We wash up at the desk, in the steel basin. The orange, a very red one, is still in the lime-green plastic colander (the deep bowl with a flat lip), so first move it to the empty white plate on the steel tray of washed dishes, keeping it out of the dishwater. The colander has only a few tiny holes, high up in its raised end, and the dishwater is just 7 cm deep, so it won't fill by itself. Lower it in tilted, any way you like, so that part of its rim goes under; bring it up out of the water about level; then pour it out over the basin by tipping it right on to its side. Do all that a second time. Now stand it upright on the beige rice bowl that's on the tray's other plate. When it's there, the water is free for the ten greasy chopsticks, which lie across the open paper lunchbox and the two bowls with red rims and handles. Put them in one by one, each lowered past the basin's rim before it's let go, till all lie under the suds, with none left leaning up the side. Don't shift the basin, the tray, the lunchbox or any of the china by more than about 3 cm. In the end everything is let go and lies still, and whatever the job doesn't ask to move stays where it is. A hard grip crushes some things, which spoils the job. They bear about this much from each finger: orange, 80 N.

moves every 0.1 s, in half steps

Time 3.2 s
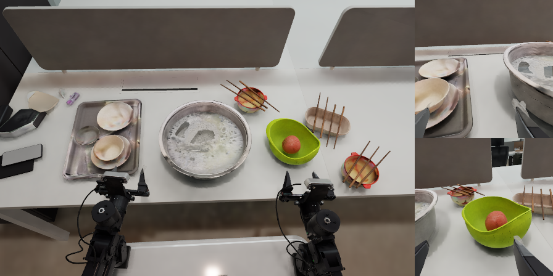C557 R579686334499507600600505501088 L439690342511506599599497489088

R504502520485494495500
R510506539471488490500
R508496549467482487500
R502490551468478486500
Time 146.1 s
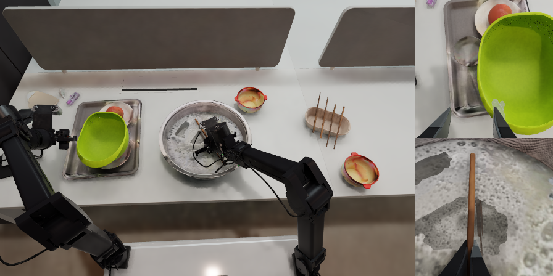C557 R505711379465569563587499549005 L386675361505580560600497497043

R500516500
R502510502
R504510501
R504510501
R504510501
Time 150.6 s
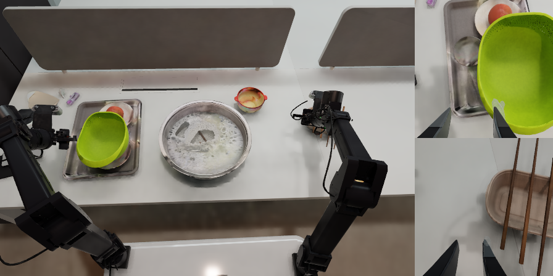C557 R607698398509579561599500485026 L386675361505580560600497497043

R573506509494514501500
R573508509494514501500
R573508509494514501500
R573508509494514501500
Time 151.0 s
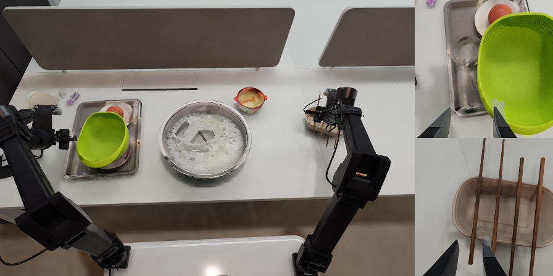C557 R621699401515580558597500476026 L386675361505580560600497497043

R573508507494514501500
R573508507494516501500
R573508507494516501500
R571510506494516501500
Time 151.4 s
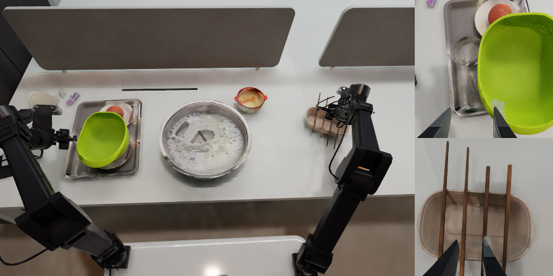C557 R635701404520582554594499467026 L386675361505580560600497497043

R543506501496510501500
R537508500496508503500
R540506504496508503500
R529506502498506502500
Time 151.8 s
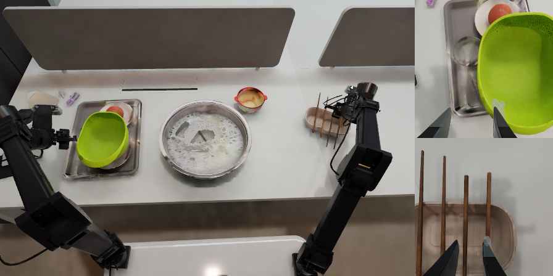C557 R642702406523582552593498462026 L386675361505580560600497497043

R524516497496506503500
R519516502
R515518503498504502500
R510516500
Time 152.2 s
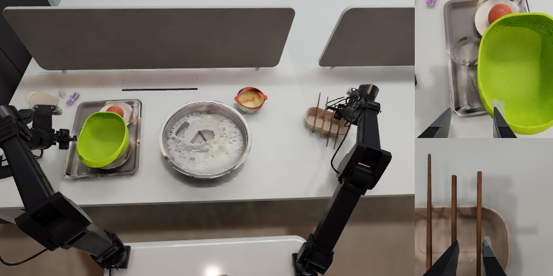C557 R646706406524583550591498459026 L386675361505580560600497497043

R509510502
R509510502
R506508501
R506508501
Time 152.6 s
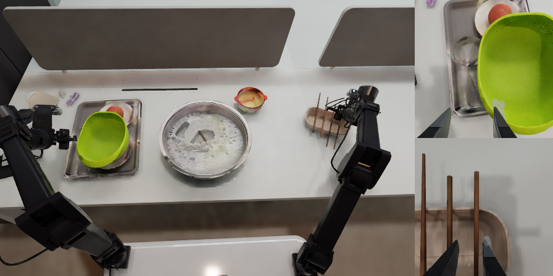C557 R647708407524583550591498459026 L386675361505580560600497497043

R504514501
R504516499
R502510500
hold
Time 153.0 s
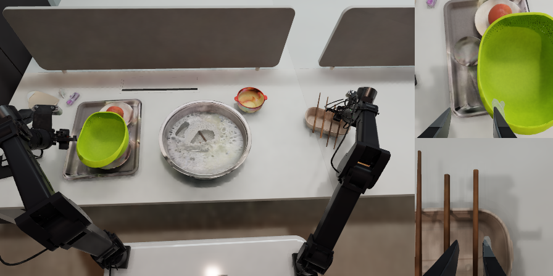C557 R648710407524583550591498459026 L386675361505580560600497497043

hold
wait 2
R501528494493500504495
R502554489485500507495
R499552488487500507492
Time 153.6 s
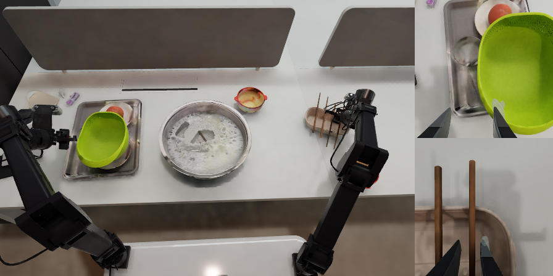C557 R648716406522586546591498459021 L386675361505580560600497497043

R498528490493500504492
R498502498498500500492
R498498500500498500493
R498498498500498500494
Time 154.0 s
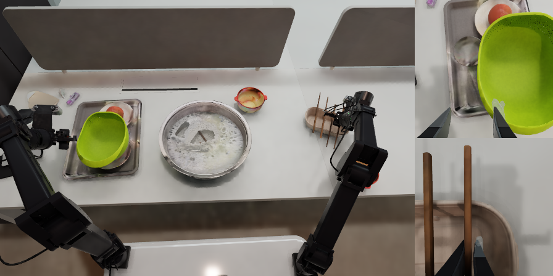C557 R648718406522587545591499458010 L386675361505580560600497497043

R498500498500500500495
R498498500500500500495
R498496498500500500495
R489454496500498500500
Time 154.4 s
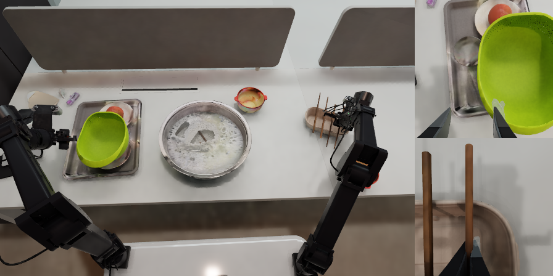C557 R648718405522587544591499458005 L386675361505580560600497497043

R480412494500496500500
R460410492502492500506
R441436490502488500500
R424476487498484500500
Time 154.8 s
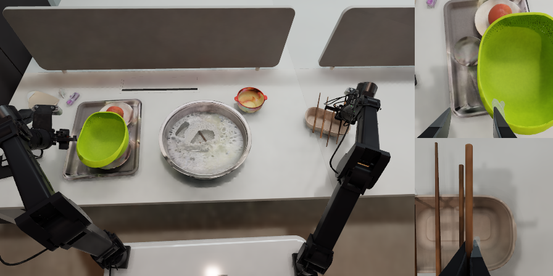C557 R641705403520587545593498462005 L386675361505580560600497497043

R423490485498482500500
R428486489502484500500
R429478492504484499500
R427480493504484499500
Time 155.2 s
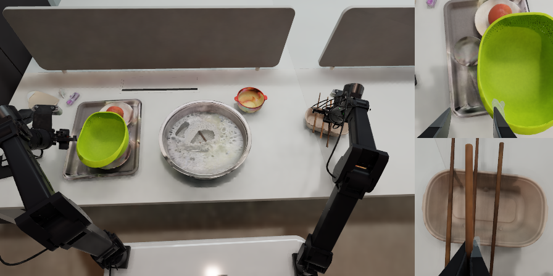C557 R628703400516588546596498471005 L386675361505580560600497497043

R427482493502484500500
R427484493502484500500
R429484490502484500500
R426484489504484499500
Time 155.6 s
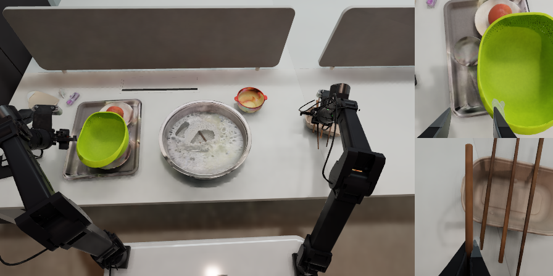C557 R612701398510588547598498482005 L386675361505580560600497497043

R426482489504484499500
R427482491502486500500
R429484490502486500500
R430486486502486500500
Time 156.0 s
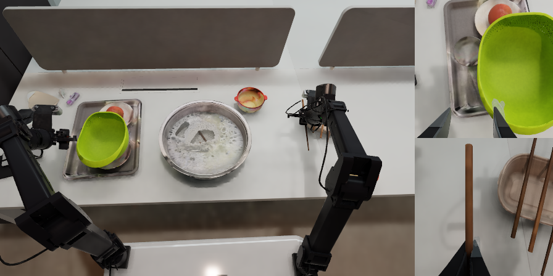C557 R600698396506587549600498491005 L386675361505580560600497497043

R430488486502486500500
R430484488502486500500
R428484489502486500500
R430486486500488500500
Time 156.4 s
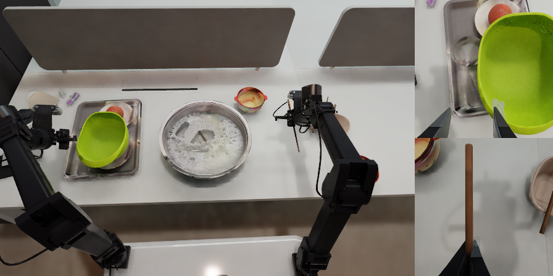C557 R584696393500587550600498502005 L386675361505580560600497497043

R429490484500488500500
R430492486500488500500
R428490489500486500500
R428492489500486500500
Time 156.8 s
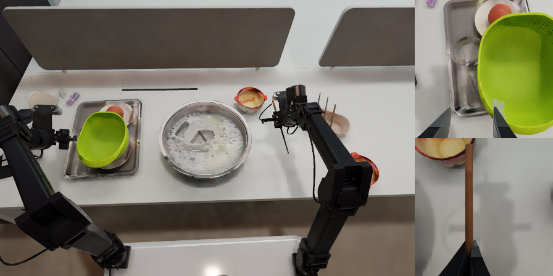C557 R570695390495587549599498512005 L386675361505580560600497497043

R428492489500488500500
R427490493500488500500
R427490495500488500500
R428494497500488500500
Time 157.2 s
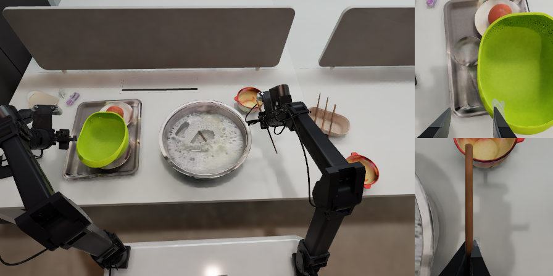C557 R556692389490587549598499522005 L386675361505580560600497497043

R427504495498488500500
R428504497498488500500
R428502499500488500500
R426502499500488498500
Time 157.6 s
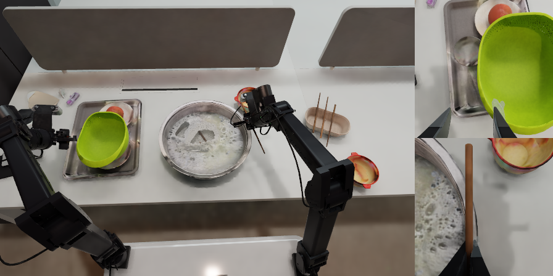C557 R542692388485587548595499531005 L386675361505580560600497497043

R426504499500488498500
R426504499500488500500
R428504499498488500500
R428504499498488498500
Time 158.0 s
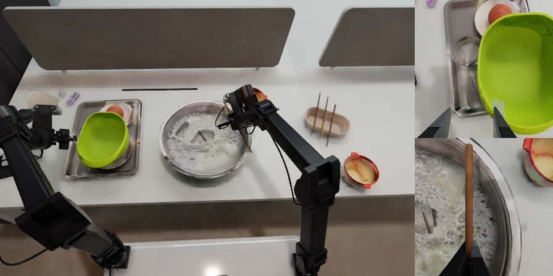C557 R529692388482586547592499538005 L386675361505580560600497497043

R428508499500488498500
R429518494500490498500
R433526494500490500500
R441540492500494500500
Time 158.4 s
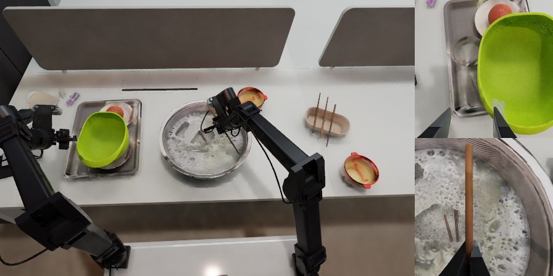C557 R514696386478587544588499547005 L386675361505580560600497497043

R445546493500496500500
R467532499
R477534497
R481536496
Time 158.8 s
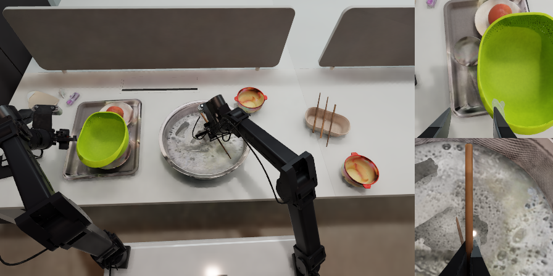C557 R508702384477587543587499549005 L386675361505580560600497497043

R487532499
R485530497
R485526499
R487526499
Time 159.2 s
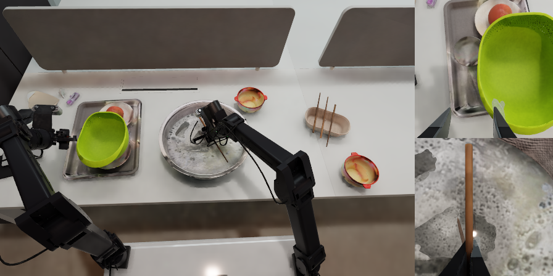C557 R505708383477587544588499548005 L386675361505580560600497497043

R489524498
R492520500
R494518499
R494514499
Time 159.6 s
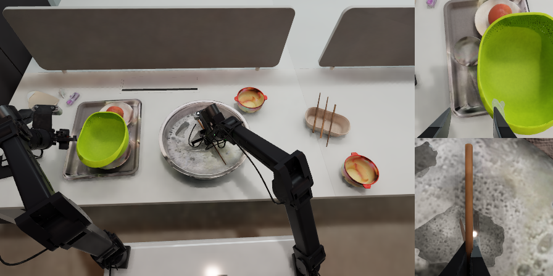C557 R504710383477587544588499548005 L386675361505580560600497497043

R494514499
R494518499
R494518499
R496512501
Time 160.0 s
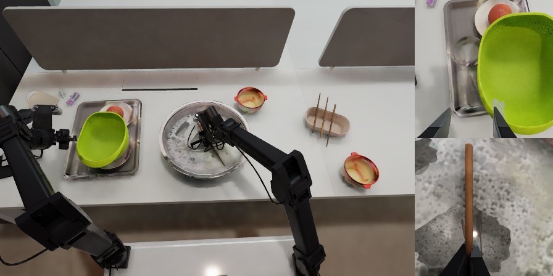C557 R503712382477587544588499548005 L386675361505580560600497497043

R498506502
R498506502
R498506500
R498504500
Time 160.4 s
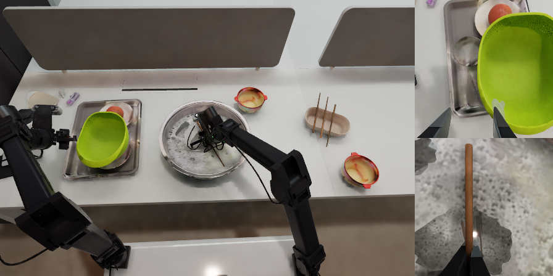C557 R503713382478587544588498548005 L386675361505580560600497497043

hold
hold
hold
hold
R500488500500500502521
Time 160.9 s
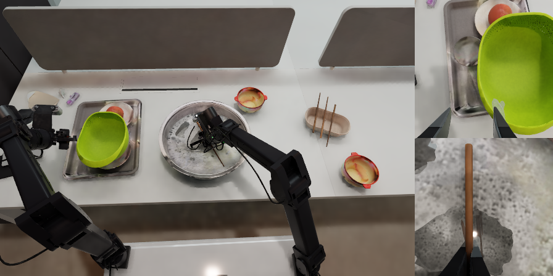C557 R503713382478587544588498548009 L386675361505580560600497497043

R500476500500500502521
R520456496500500500514
R539440492
R551432489
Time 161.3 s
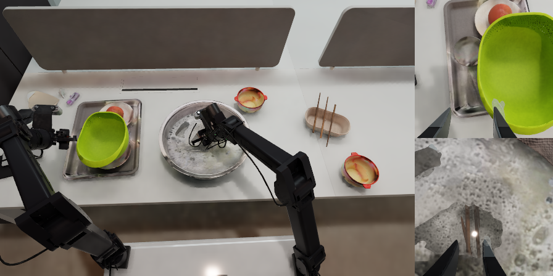C557 R505708381478587544588499548026 L386675361505580560600497497043

R557438490
R561450487498500498500
R563456489498502500500
R568462494498504500500
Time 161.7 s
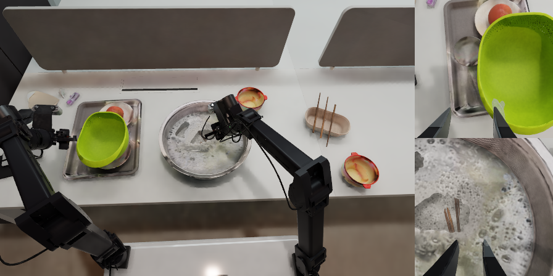C557 R518696381479587545590498545026 L386675361505580560600497497043

R569468500498506500500
R572480503498508498500
R577488504498510498500
R575494507498512500500
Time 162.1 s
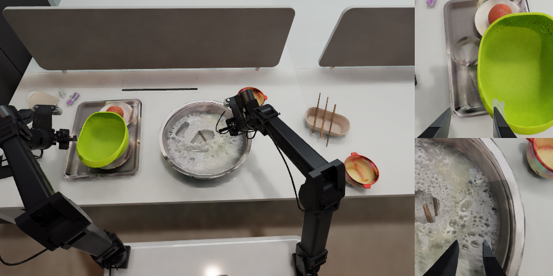C557 R531693383483587546593498538026 L386675361505580560600497497043

R575496509500512500500
R574496511500512500500
R572494513500512502500
R572496513500512502500
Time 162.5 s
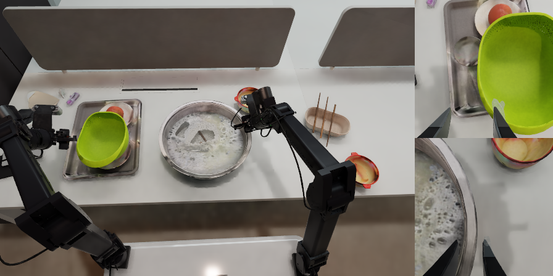C557 R546693386488587547596498528026 L386675361505580560600497497043

R572498513502512502500
R570500514502512500500
R570498514502512502500
R570500514500512502500
